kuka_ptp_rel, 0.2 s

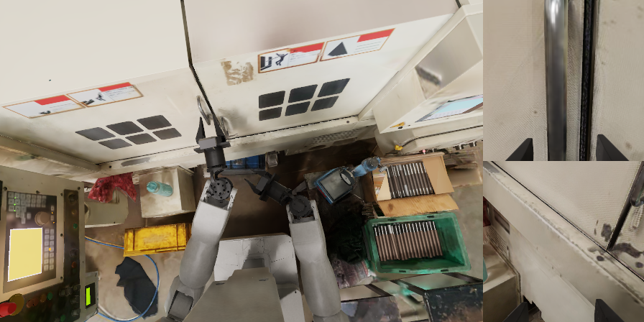R joints 20 -5 4 119 15 -15 49, 452 -51 267, 61 74 -30, 79 -60 13, 37. L joints 1 2 -26 -115 -2 19 -31, 602 52 464, 99 9 13, 9 -100 -1, 35. Torso joints -217. Base. Head -10 52. Camera 305 -74 1150, 23 5 -97, -10 -99 -8

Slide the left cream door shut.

R: GRIP(38.2)
L: PTP_REL {A1 -1.23, A2 0.00, A3 -0.49, A4 -1.77, A5 -0.47, A6 0.00, A7 -0.39}
L: GRIP(36.3)
